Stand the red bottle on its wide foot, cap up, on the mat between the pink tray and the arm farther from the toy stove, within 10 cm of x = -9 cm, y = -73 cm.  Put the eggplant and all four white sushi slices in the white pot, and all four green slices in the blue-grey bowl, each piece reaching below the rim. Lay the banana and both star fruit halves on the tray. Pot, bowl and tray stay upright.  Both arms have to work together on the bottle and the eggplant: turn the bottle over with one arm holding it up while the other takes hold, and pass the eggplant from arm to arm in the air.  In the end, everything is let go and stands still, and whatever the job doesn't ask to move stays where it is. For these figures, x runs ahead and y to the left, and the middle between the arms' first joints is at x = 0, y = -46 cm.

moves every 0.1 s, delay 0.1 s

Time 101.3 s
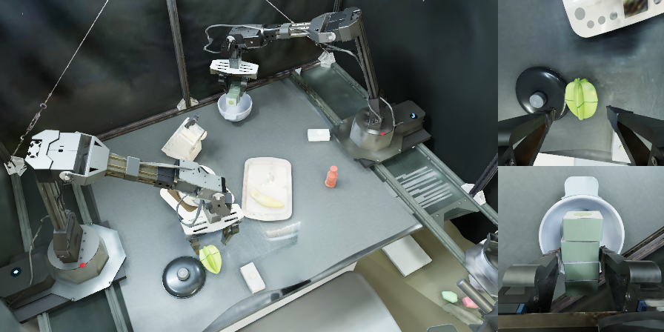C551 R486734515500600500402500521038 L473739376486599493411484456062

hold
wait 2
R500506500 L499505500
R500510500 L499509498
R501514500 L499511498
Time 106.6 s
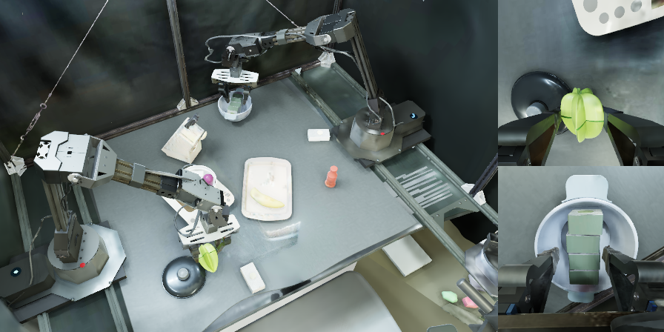C551 R487742515503600499402503521048 L469747374483598493412481457042

R495471502501500504500 L507481501
R495471502501500503500 L507481501
R495471502501500503500 L507480501
R495474502501500503500 L507482501
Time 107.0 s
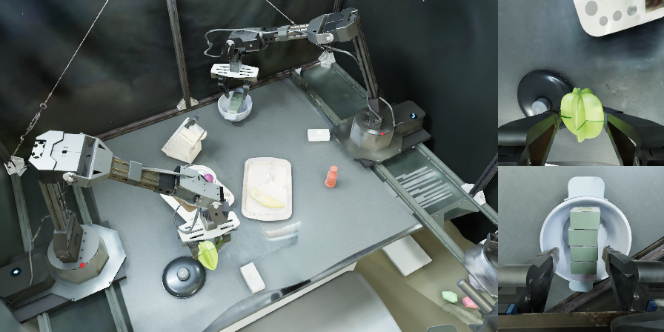C551 R487736515503600500402503521048 L469743374483598493412481457042

R495480502501500503500 L507486501
R496485502501500503500 L506490501
R496487501501500503500 L507491501
R496488502501500503500 L507491501
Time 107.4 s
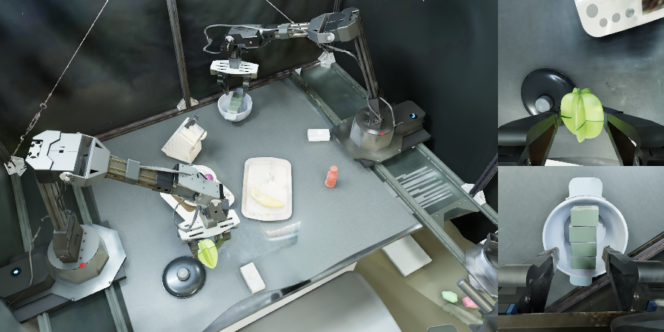C551 R487734515503600499402503521048 L469742374483598493412481457042

R496487502501500504500 L506492501
R496488502501500503500 L507492501
R497491502 L505494501
R498495500 L503496501
R499497500 L501498501
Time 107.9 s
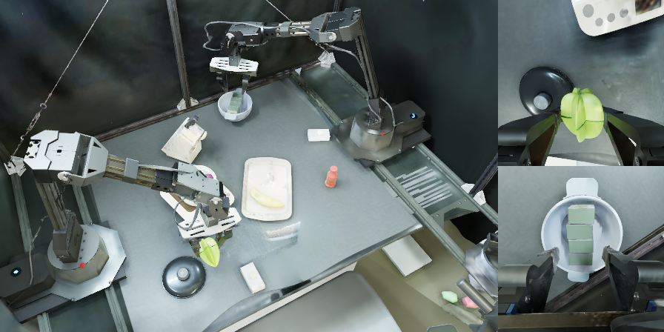C551 R486731515501600500402501521048 L471740375485599493412484456042

hold
hold
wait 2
L508499513
L515499526501500498490
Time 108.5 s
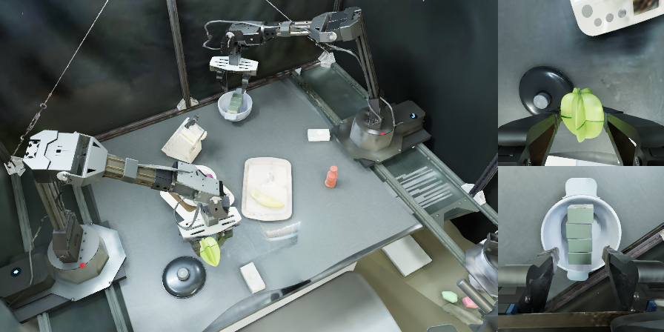C551 R486731515500600500402500521048 L472739375486599493411484457042

L515501531
L516503535501500499490
L517503536501500499490
L515503533
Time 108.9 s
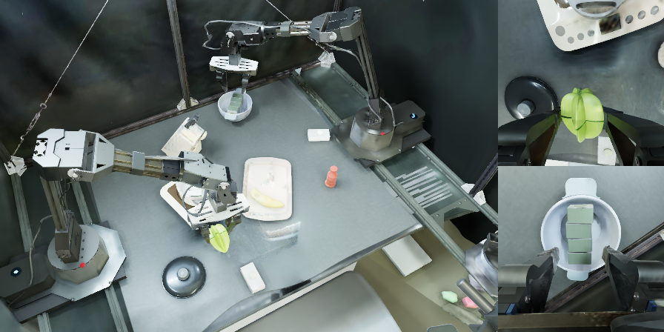C551 R486731515500600500402500521048 L478738385489599495411488456042

L516503534501500499490
L517503536502500499490
L516503533
L516502534501500499490
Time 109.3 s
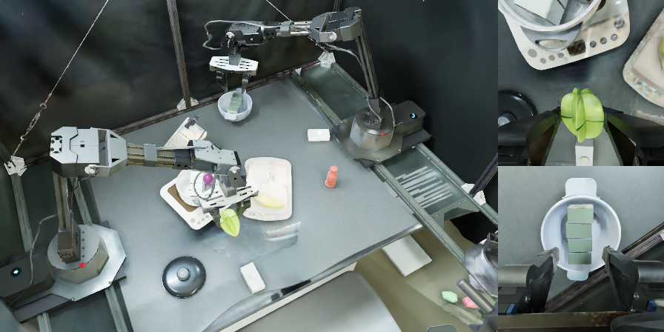C551 R486731515500600500402500521048 L484737396492600497411491456042

L518502536501500498490
L516502534
L516503535502500498490
L517502536
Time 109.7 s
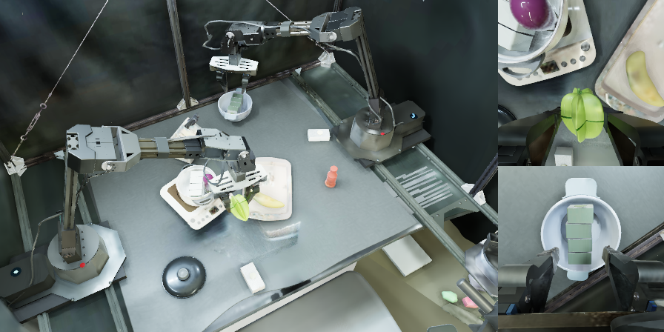C551 R486731515500600500402500521048 L490736407495600498411494456042

L516502534501500498490
L516502535501500498490
L517501537502500498490
L516501534
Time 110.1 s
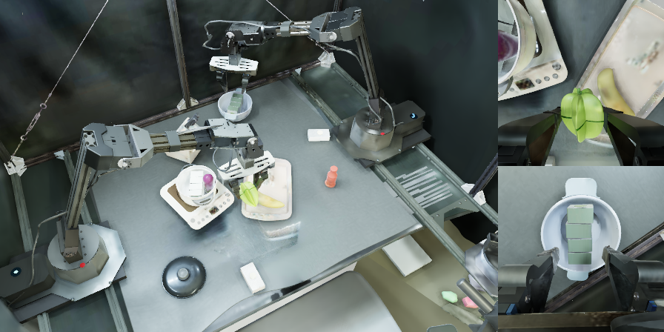C551 R486731515500600500402500521048 L497736418498600500410498456042

L516501535501500498490
L517501537501501498490
L515501535501500498490
L515503535502500498490
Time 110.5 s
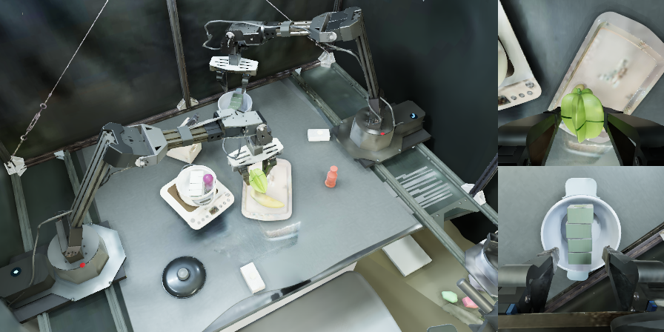C551 R486731515500600500402500521048 L503736430500600501410501456042

L517505536502500497490
L516506533502500497490
L511512527
L508517522
